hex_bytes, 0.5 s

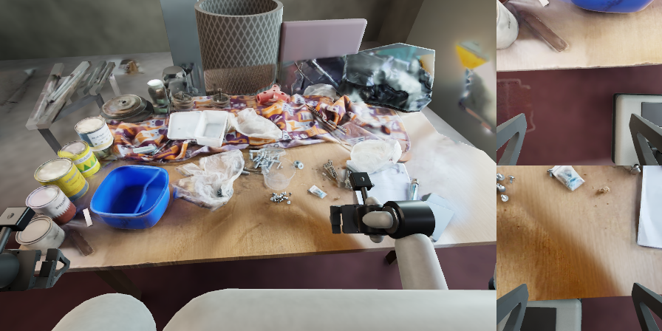R 271 567 359, -1 84 54, 100 -1 3, 89. L -425 509 208, -2 89 46, 100 0 2, 89. Base. Camera 688, 0 71 70, 100 0 0

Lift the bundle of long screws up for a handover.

80080080080080080002080080080080080080002C93A7D97EC
